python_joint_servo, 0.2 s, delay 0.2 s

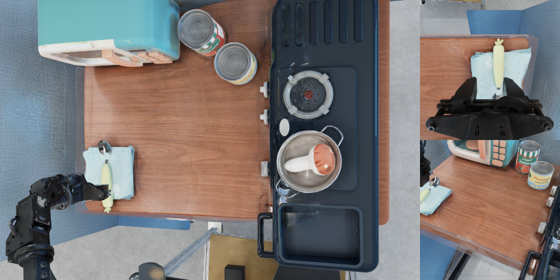R joints 33 2 25 3 60 29, 239 169 93, 0 2 -100, -5 100 2, 35. Camera 360 -239 746, -3 28 -96, 4 -96 -28
arm.servo_j([0.582, 0.036, 0.440, 0.060, 1.042, 0.504])
arm.gripper.move(0.035)

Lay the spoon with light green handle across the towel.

arm.servo_j([0.555, -0.004, 0.449, 0.055, 1.102, 0.472])
arm.gripper.move(0.036)
